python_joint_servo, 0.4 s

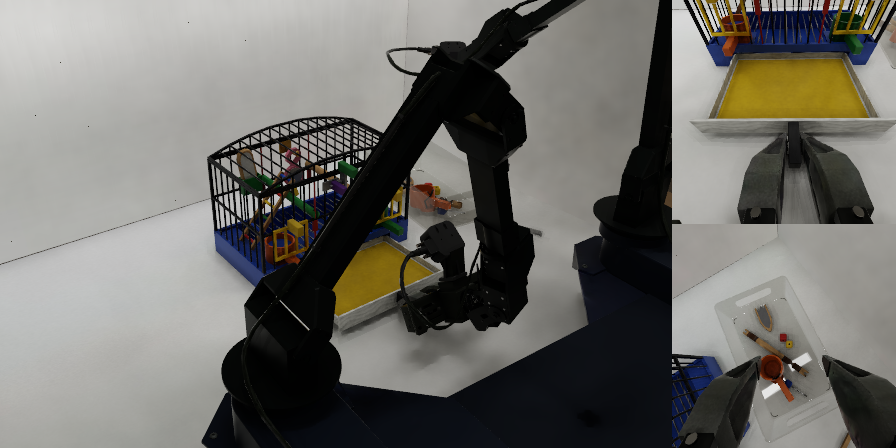R joints 9 5 34 128 -31 -98, 424 -306 165, 52 -32 -79, -52 -86 0, 68. L joints -90 41 32 77 62 -160, 175 -24 27, 86 4 -51, 5 -100 -1, 12. Camera -485 553 668, 72 -48 -50, -56 -83 0
right.servo_j([0.151, 0.095, 0.592, 2.229, -0.548, -1.718])
right.gripper.move(0.068)
left.servo_j([-1.567, 0.717, 0.553, 1.343, 1.083, -2.791])
left.gripper.move(0.012)

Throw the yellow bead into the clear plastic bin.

right.servo_j([0.160, 0.071, 0.606, 2.257, -0.565, -1.744])
right.gripper.move(0.069)
left.servo_j([-1.565, 0.720, 0.548, 1.342, 1.085, -2.791])
left.gripper.move(0.000)
